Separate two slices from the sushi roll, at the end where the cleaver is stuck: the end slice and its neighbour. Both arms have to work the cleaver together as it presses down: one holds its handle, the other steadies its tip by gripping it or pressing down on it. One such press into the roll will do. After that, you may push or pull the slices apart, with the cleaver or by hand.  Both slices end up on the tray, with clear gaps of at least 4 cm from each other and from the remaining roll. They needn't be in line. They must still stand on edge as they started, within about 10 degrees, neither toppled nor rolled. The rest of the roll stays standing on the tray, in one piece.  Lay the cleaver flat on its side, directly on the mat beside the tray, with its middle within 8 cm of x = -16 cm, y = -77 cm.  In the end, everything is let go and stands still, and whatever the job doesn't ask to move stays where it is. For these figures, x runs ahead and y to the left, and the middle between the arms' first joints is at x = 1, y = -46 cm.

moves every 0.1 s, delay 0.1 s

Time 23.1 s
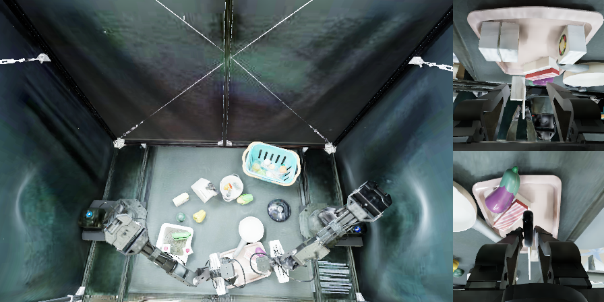C564 R549787259460592494517501401010 L519793254576563518476502597043

R519528493 L536494493501499499487
R511530497 L536495496500499499493
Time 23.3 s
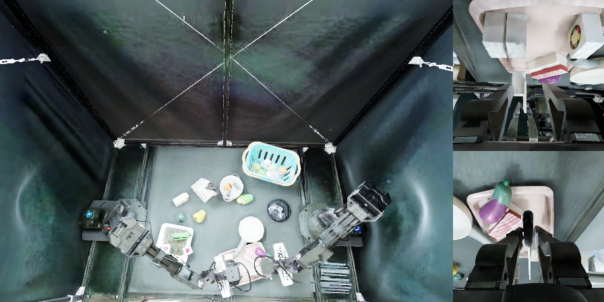C564 R552791257459591495515501401010 L525793252575563518476500597034

R506525501 L534497502
R505521503 L532498506
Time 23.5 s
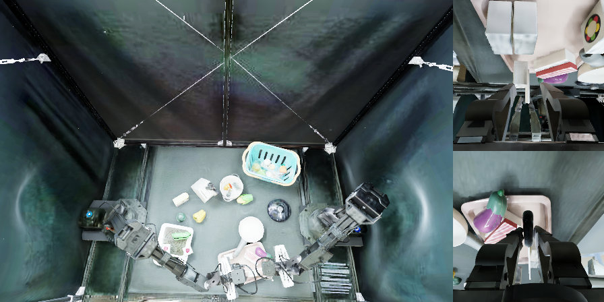C564 R552794256459591495516502401010 L529794251575564519477499597031

R505514503 L528500509499498497500
R505510503 L525502508499499497500
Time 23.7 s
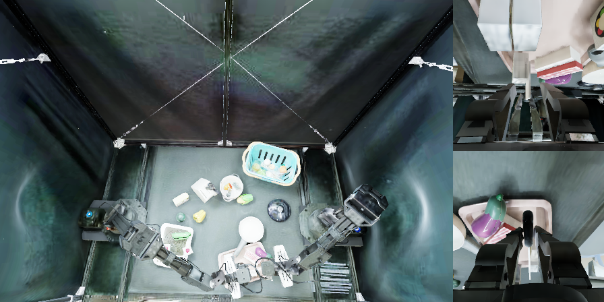C564 R552796257459591495516502401010 L534796253575564520475499597031

R505507503 L517504506
R505507503 L512504505
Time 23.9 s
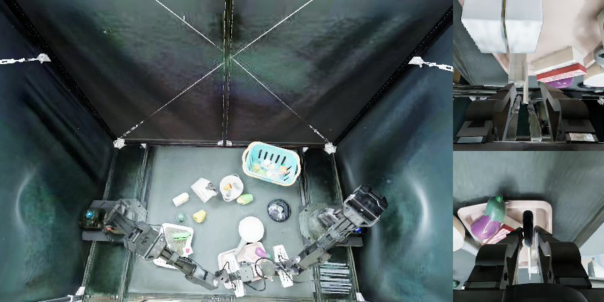C564 R553796257459591495516502401010 L536798254575563520476499597031

R504506502 L508501504
R504505502 L505501504
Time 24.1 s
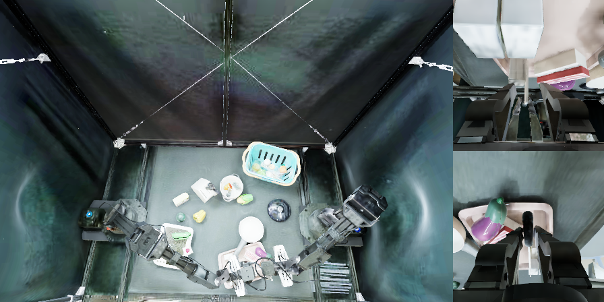C564 R553797257460592496516502401010 L537800254575563519476499597031

R503503501 L502502504
R503503501 L501502504
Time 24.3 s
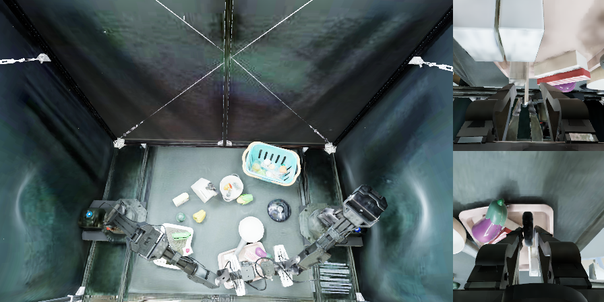C564 R553797257460591496516502401010 L537800254576562519476500597031

R503502500 L500504505
R502502500 L499506505
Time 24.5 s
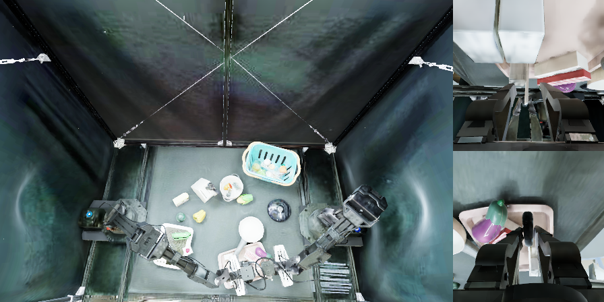C564 R553797257460591496516502401010 L537800254577561519476500597031

R502502500 L498509505
R502502500 L498510505
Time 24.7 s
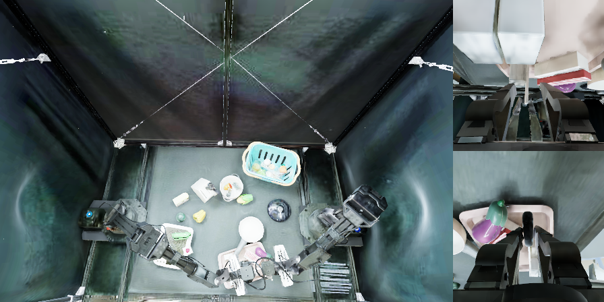C564 R553797257460592496516503401010 L537800254577561519476501597030

R502502500 L497511505
L497510504
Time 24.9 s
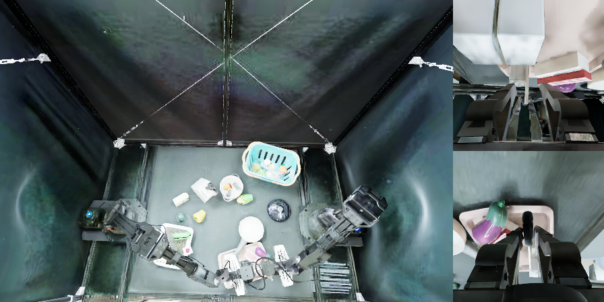C564 R553797257460592496516503401010 L537800254578560519476501597030

L497510505
L497511504
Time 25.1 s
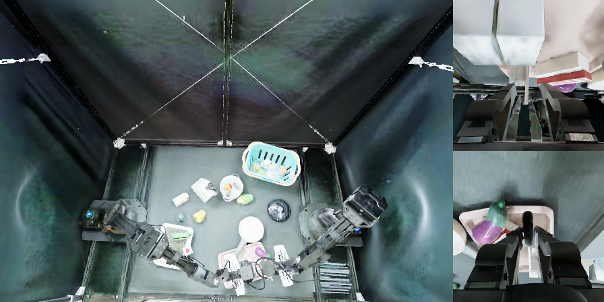C564 R553798257460592496516503401010 L537800254578560518476501597030

L497510505
L496511504
L496511505
L497511504
L497511504
L497511504
L497510504
L497510504
L497510504
L497510504
R499495499 L496511504
R497490498 L496512505
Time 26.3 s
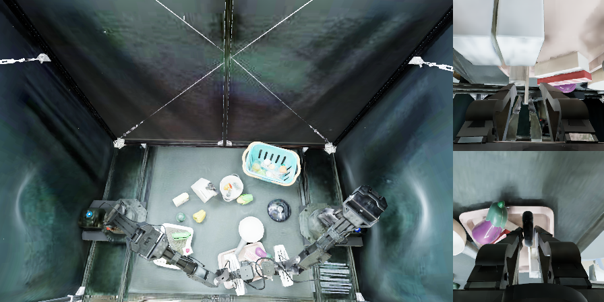C564 R553798257460592496516503401010 L537800254578560518476501597030

R497483498 L496513505500499503500
R495477497 L495514504500499503500
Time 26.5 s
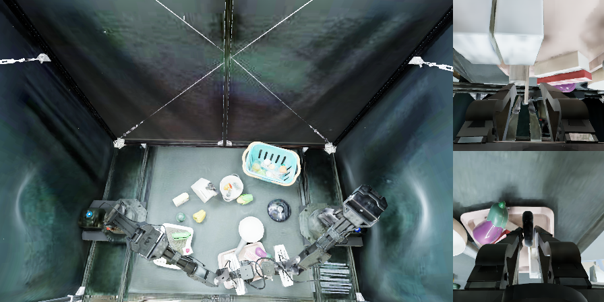C564 R554797258462592497516504401010 L538800255578559518476502597030

R495473496 L494513503500499503500
R496471496497500502490 L494514502500499503500
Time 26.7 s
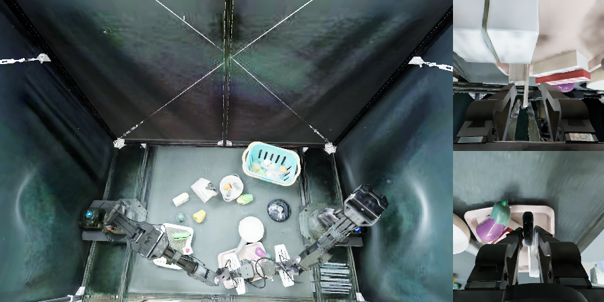C564 R555794258463593498517505401010 L538800255578560518476502597030

R498474497497500503490 L498499501500499503500
R500478499497500503490 L502484500500499503500
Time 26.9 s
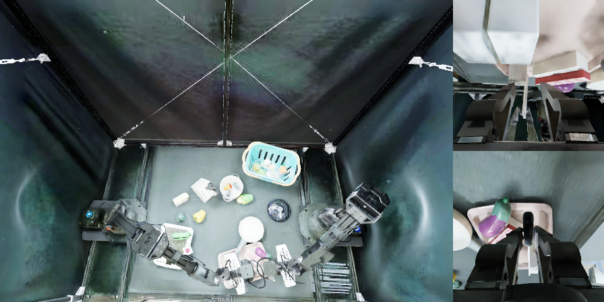C564 R556791258463593497517504402010 L538800255578560518476501597030

R499483500498501503490 L503479498
R501487502498501502490 L490474497
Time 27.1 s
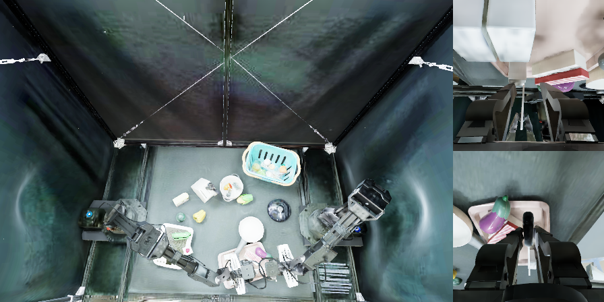C564 R557789257462592496518503402010 L537800255575563520476499597030

R503490503 L482468496498499498500
R503491503 L479466494498500497500
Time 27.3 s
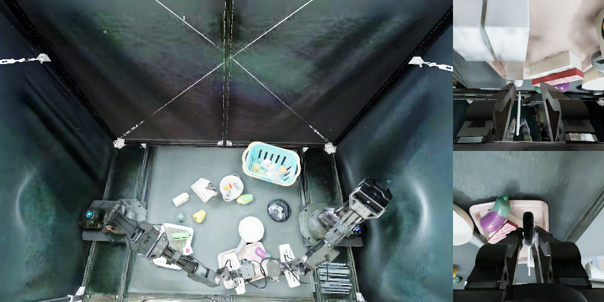C564 R558787257462592496518503402010 L534799256574564521475498597030

R503493502 L480468492498501496500
R501494502 L483473493498501497500
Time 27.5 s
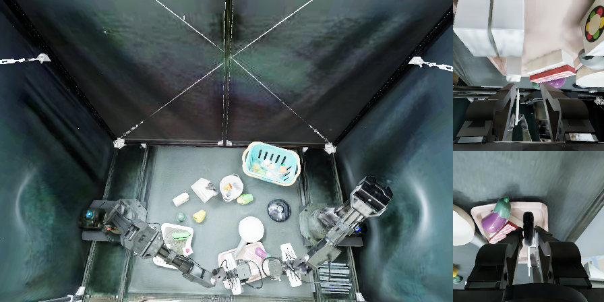C564 R560787257462592496518503402010 L530796255574564520475499597030

R499495502 L486475495499500497500
R497495502 L489477495499500497500
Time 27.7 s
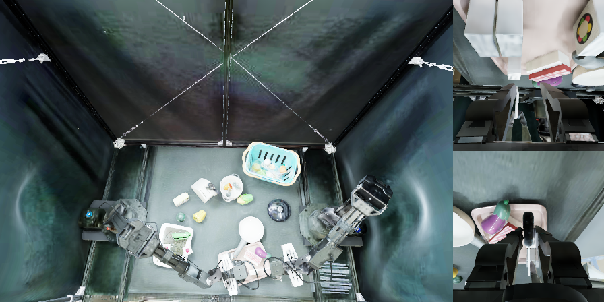C564 R561787257462592495518503402010 L527795255574564520475498597030

R496495502 L491478494498500497500
R496494503 L493479494498500497500
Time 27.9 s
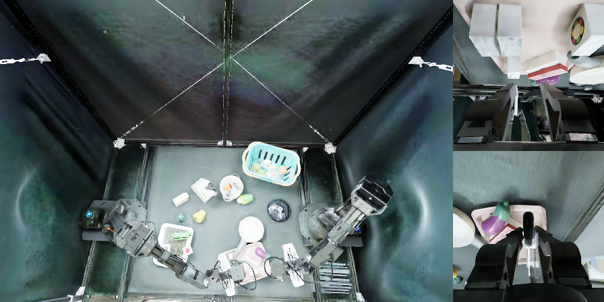C564 R561787257462592495518503402010 L525794254574564520475498597030

R496495503 L494479495498500496500
R496495502 L494480495498500497500
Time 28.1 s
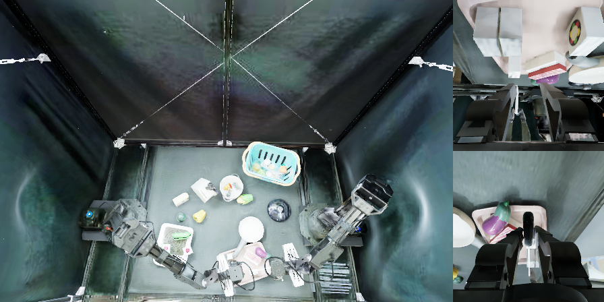C564 R561787258462592495518503402010 L524793254574564521475498597030

R496495502 L494480496499501497500
R495495502 L496481495498501497500
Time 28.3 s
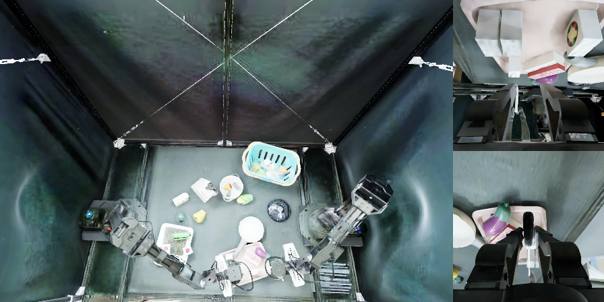C564 R562787258462592495518503402010 L522792254574564521475498597030

R495495502 L498482496498500497500
R494495502 L500483496498500497500
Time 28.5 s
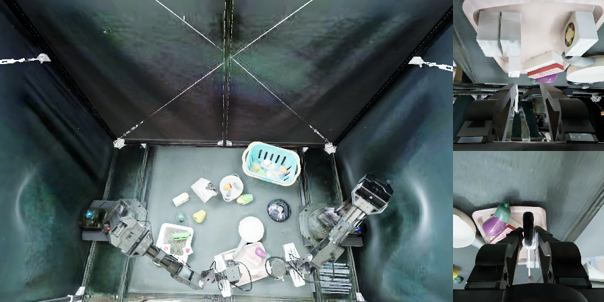C564 R562786258462592495518503402010 L522792254574564520475498597030

R494495502 L501484496498500497500
R495496502 L502484496498500497500
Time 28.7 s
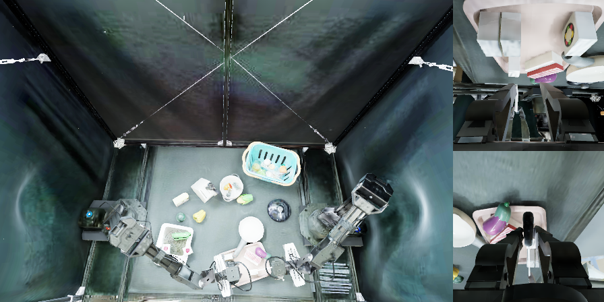C564 R562786258462592495518503402010 L521792254574564520475498597030

R496497501 L501484496498500497500
R496498501 L501488497
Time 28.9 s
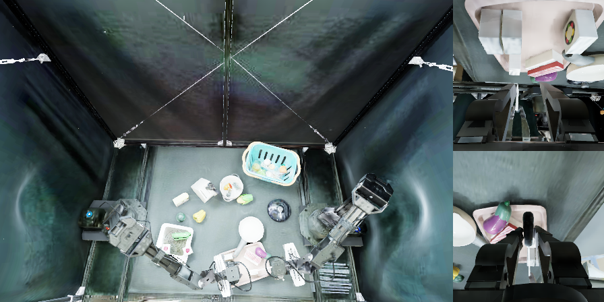C564 R561786258461592495518502402010 L522790254575563520475499597030

R497498500 L501492498
R498498499 L501496499
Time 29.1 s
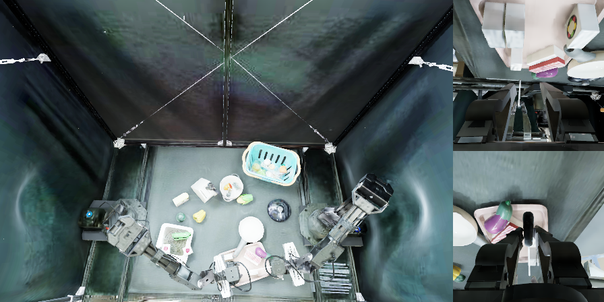C564 R561786258461592496517503401010 L522789253576563519475500597030

R499498499
R499498499
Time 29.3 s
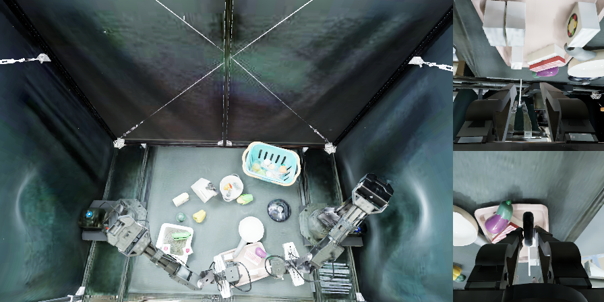C564 R561785258461592495517502401010 L522788253576562519475500597030

R499499499
hold
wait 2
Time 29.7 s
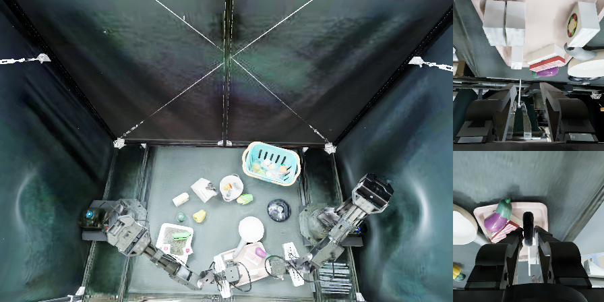C564 R561785258461592495517502401010 L522788253576562519475500597030

hold
R511502503495495497490 L493493502
R522502505490490494490 L485486504
R528504509486487491490 L474481506
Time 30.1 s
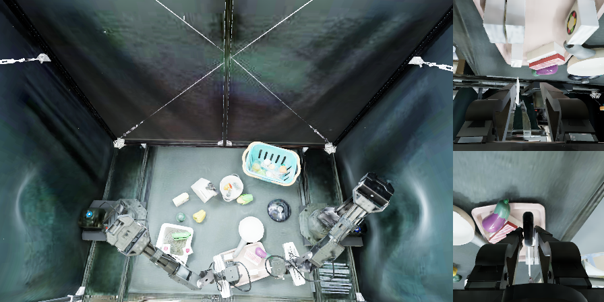C564 R563785258464592488524497403010 L520785254576562519475501597030

R530506509485487489490 L468480507
R521505505489493492490 L476489504
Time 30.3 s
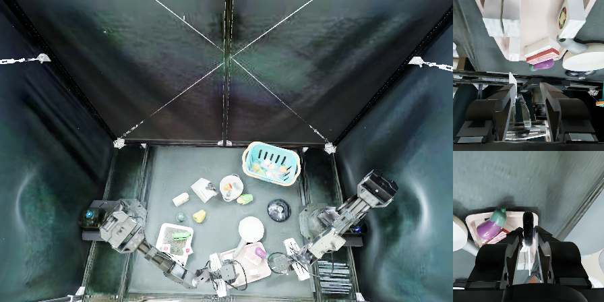C564 R568785260471593477533487407010 L515780255577561519475501597030

R520508503489494492490 L475491506
R524513503488490491490 L469491508
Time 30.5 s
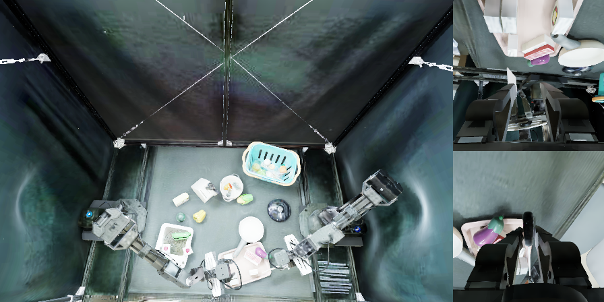C564 R571785260475592470537480409010 L512778255577561519475502597030

R518511504490494492490 L474492506
R518514504489494491490 L472492506
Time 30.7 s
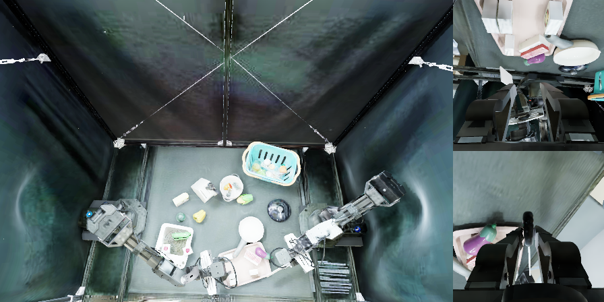C564 R573787261481591462541473413010 L507774257577561519475502597030

R523518502487490490490 L468492509
R518515503490494491490 L475497507
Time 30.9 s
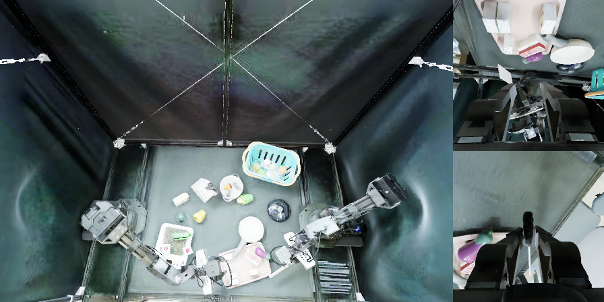C564 R576789261487588455547466419010 L502771258577561519475502597030

R518516502489494489490 L475499506
R520518500488490489490 L473501507
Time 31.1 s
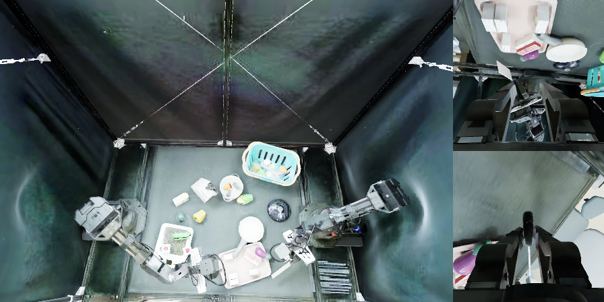C564 R578790262492586450549459423010 L499769259577561519475502597030

R516515501490493490490 L478502506
R517515500489493489490 L481504504
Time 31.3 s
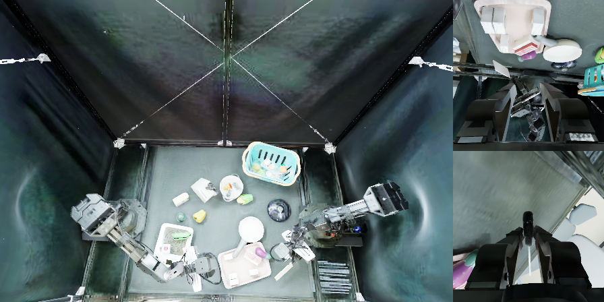C564 R580793262499583444551452428010 L495767260577561518475503597030

R519517499487490489490 L482506505
R516513500490493490490 L486508504
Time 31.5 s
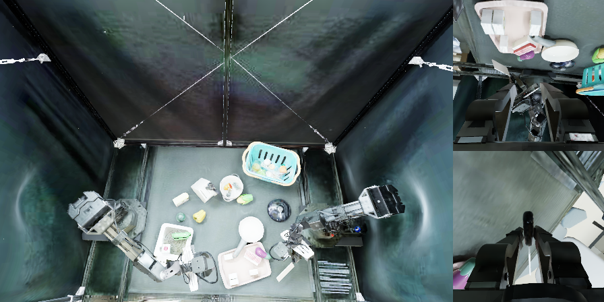C564 R582796262507579439554445436010 L492767260577561518475503597030

R514512499490493490490 L490509502
R514511498489491491490 L493511502502500502500
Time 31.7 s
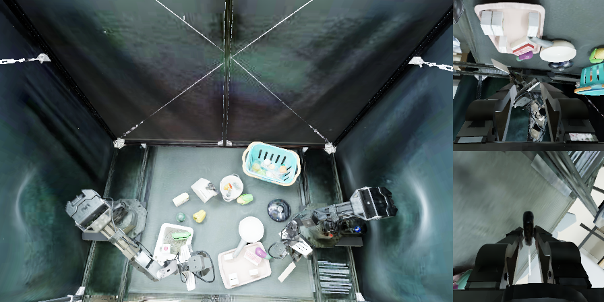C564 R584797263513575436554440441010 L491766261577561518475503597030

R511510499489492491490 L494511502502500502500
R507505498492496494490 L495510502502501502500
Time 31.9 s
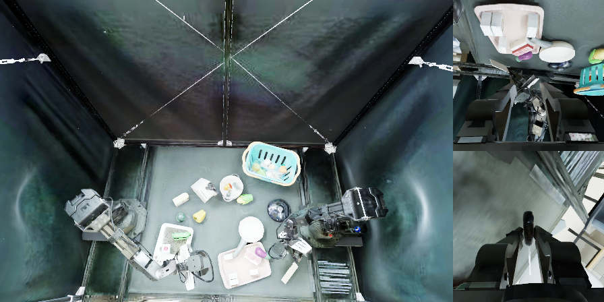C564 R585800263521571432554434448010 L490766261577561518475503597030

R507505497492495494490 L497510502502501502500
R507505497490492493490 L497510501502500502500
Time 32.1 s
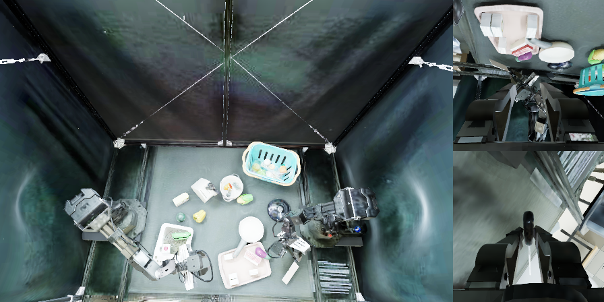C564 R586800263524568430554431452010 L490766261577561518475503597030

R507505498489491492490 L498511501503500502500
R506505498492494494490 L498511501503500502500
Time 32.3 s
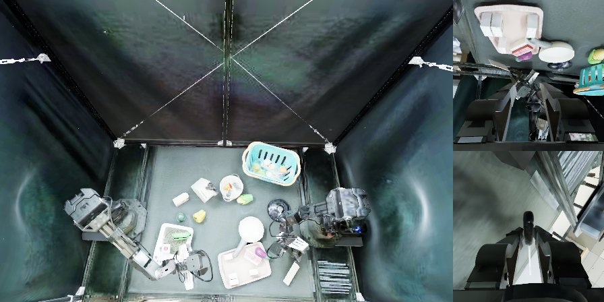C564 R586801263529564429554428457010 L490766261577561518475503597030

R506505498495497496490 L498510501502500502500
R506503497497499498490 L499509500
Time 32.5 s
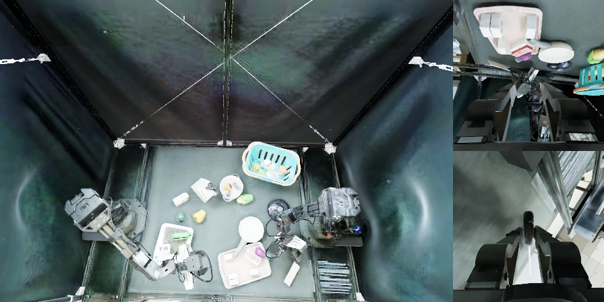C564 R586803263533560427553424462010 L489767261577561519475502597030

R505500497 L500506500
R505499497 L500504500
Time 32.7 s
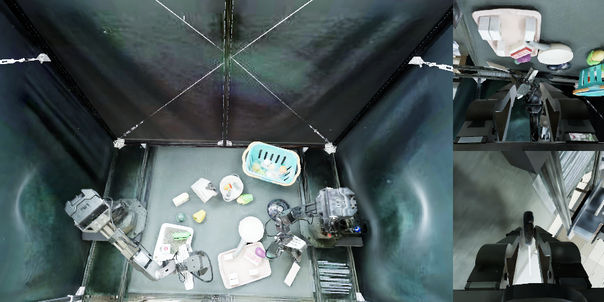C564 R586803263533560427553424462010 L489768261576562519475501597030

R505499498
R505499498
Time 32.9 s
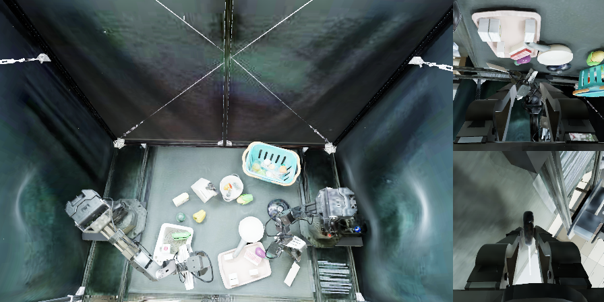C564 R586803263533560427553424462010 L489769261576562519475501597030

R505499498
R505499498
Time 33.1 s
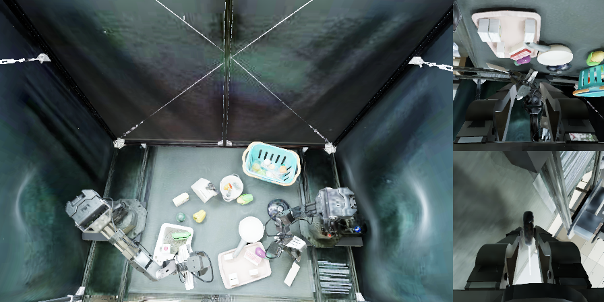C564 R586803262533559427553424463010 L489769261576562519475501597030

R505499499
R504499499
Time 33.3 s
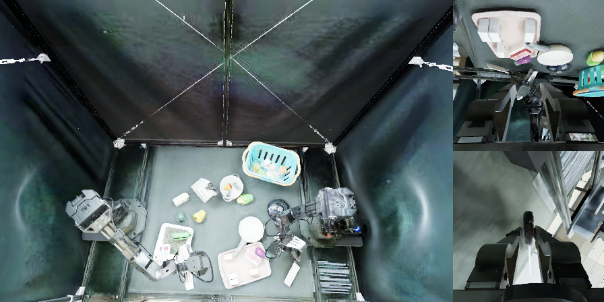C564 R587803262533559426553424463010 L489769261576562519475501597030

R503499499
R502500500
